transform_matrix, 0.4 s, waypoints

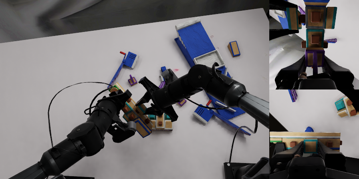R 230 18 200, 1 73 -69, -63 -53 -56, 31. L 264 99 226, 73 -24 -64, -21 81 -54, 31. Camera -4 -1 843, 42 6 -91, -8 -99 -10
right matrix: 0.774 -0.634 0.006 0.230 -0.439 -0.530 0.726 0.018 -0.457 -0.564 -0.688 0.200; gripper: 0.031
left matrix: -0.650 -0.209 0.731 0.264 -0.529 0.815 -0.237 0.099 -0.546 -0.541 -0.640 0.226; gripper: 0.031

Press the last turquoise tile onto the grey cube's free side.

right matrix: 0.776 -0.631 0.011 0.229 -0.440 -0.528 0.726 0.019 -0.453 -0.568 -0.688 0.199; gripper: 0.000
left matrix: -0.649 -0.210 0.731 0.264 -0.529 0.815 -0.236 0.099 -0.546 -0.540 -0.640 0.225; gripper: 0.000
